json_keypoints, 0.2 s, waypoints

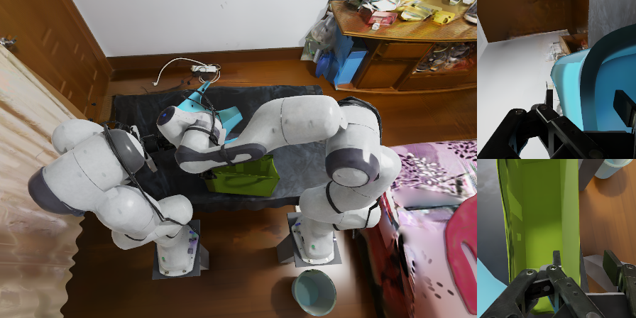R 203 107 983, -8 -33 -94, -98 18 2, 50. L 374 235 987, 30 -95 -9, 12 13 -98, 68. Camera -197 42 1842, 46 -3 -89, -7 -100 0
{"right": {"points": [212.6, 146.3, 1095.9, 237.1, 100.6, 982.2, 168.0, 113.3, 983.9]}, "left": {"points": [338.5, 349.4, 997.8, 379.3, 241.2, 943.4, 368.8, 229.4, 1029.8]}}

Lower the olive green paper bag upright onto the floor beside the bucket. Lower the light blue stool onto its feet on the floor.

{"right": {"points": [212.9, 144.9, 1074.5, 219.4, 104.1, 960.8, 189.7, 109.5, 961.2]}, "left": {"points": [342.4, 335.6, 995.2, 383.6, 226.2, 959.1, 378.7, 219.3, 1006.1]}}
